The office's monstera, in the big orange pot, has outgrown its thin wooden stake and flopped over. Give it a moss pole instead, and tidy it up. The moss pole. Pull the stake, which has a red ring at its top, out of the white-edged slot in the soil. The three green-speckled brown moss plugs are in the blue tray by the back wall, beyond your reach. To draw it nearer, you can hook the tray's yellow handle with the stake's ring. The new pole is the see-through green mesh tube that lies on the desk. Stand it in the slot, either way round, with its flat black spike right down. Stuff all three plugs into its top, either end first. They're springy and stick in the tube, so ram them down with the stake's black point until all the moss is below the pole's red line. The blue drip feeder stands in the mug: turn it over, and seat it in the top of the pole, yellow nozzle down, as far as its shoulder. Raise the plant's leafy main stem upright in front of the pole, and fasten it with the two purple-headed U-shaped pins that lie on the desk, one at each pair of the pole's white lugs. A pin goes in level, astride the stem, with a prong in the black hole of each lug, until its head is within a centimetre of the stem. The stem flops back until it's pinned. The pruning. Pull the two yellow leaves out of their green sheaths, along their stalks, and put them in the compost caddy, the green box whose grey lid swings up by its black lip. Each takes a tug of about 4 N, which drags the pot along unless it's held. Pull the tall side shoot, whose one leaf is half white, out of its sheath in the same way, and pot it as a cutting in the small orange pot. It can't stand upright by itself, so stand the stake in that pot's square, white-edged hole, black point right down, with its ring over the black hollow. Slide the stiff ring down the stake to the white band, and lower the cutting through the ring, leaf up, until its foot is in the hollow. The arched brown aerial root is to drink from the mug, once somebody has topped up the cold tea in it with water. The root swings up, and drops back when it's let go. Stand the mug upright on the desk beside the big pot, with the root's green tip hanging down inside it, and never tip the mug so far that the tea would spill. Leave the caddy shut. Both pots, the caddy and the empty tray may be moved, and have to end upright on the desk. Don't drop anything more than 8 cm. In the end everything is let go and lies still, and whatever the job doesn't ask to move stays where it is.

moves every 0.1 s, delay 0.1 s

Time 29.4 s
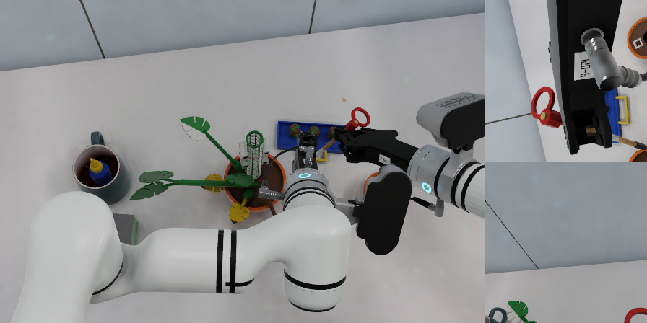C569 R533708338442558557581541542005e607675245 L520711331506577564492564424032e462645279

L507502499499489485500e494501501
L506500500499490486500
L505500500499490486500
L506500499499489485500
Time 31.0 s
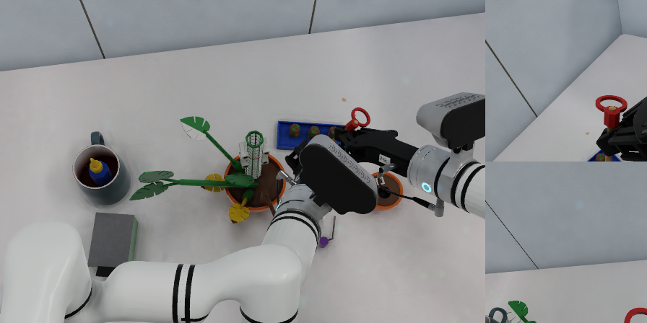C569 R533708338442558557581541542005e607675245 L528712331527565571577530443032e453659275

Le500497502
Le500496502
hold
hold
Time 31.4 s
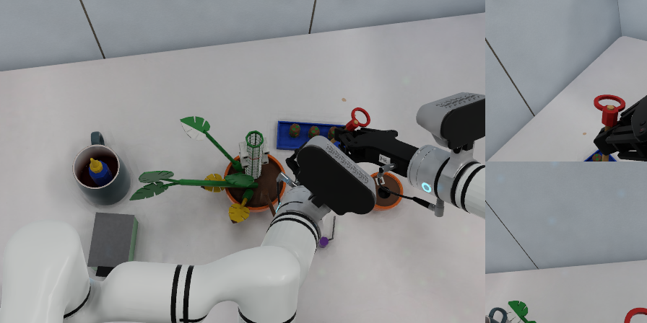C569 R533708338442558557581541542005e607675245 L528712330527565571577529443032e453659275

hold
L502504505500500499494
L503508510500500499494
L501507507
L502506505500500500494e503492504
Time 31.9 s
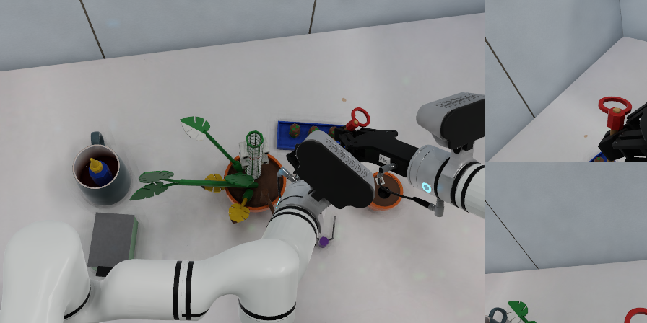C569 R533708338442558557581541542005e607675245 L529714333528565571578528444027e453658275

L503507506500501500495e504490505
L502505508
L502504507
L502504505
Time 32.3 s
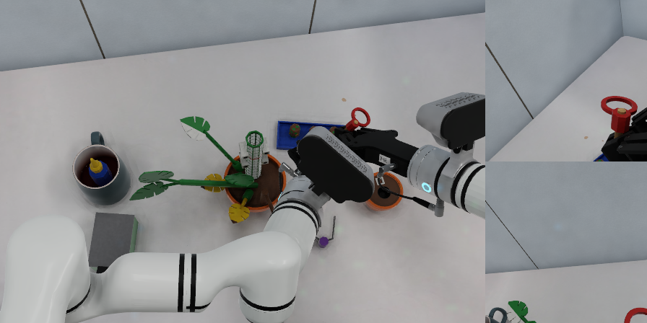C569 R533708338442558557581541542005e607675245 L529717336528565571577529443022e453657276

L503503502
L502504502e504491504
L503505503e505490504
L502502505
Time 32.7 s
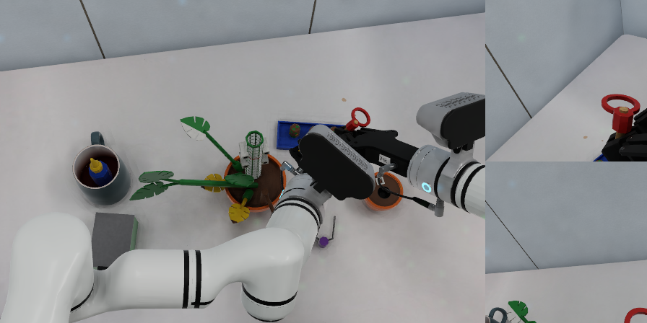C569 R533708338442558557581541542005e607675245 L530718337528565570577528443022e454655276

L501501503499500501477
L500501500499500500477
L501499499500500500488
L501499500500500500495
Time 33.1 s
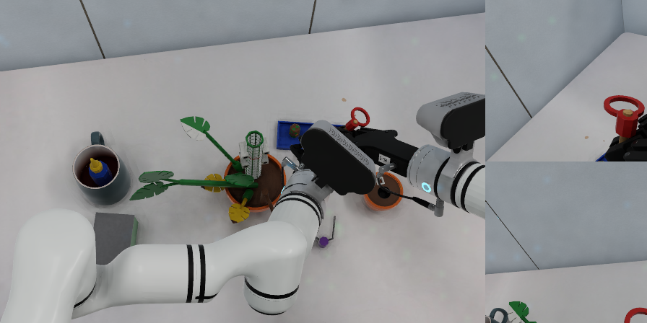C569 R533708338442557557581541542005e607675245 L530719338528566570577528443005e455654277

L501499500500500500495
L501499500500500500495
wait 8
R501501500499500499514
R501501500499500499513
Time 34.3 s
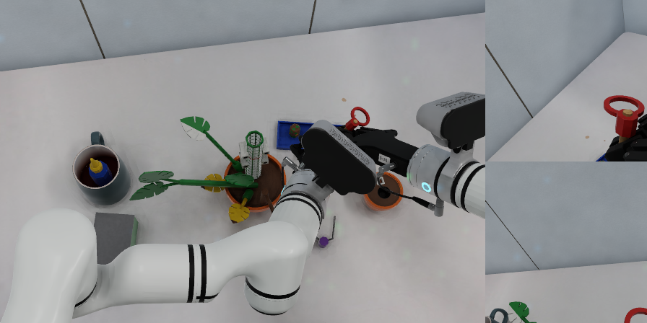C569 R533708338442558557581541542007e607675245 L530719338527566570577529443006e455654277

R501501500500500499510
L498502500
L498502500
L498502500e501492503
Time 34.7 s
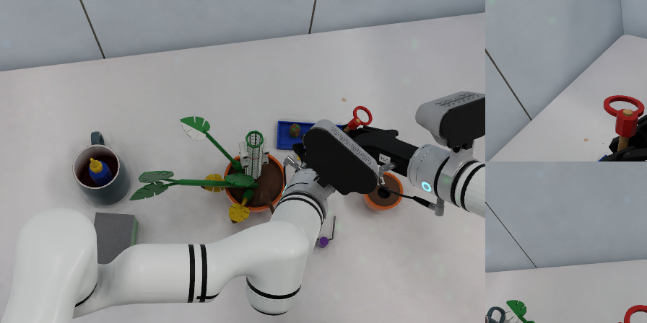C569 R533708338442558557582540542017e607675246 L531718338528566570577528443006e456653277

L498502500e501490504
L499498502
R503496496
R507493493
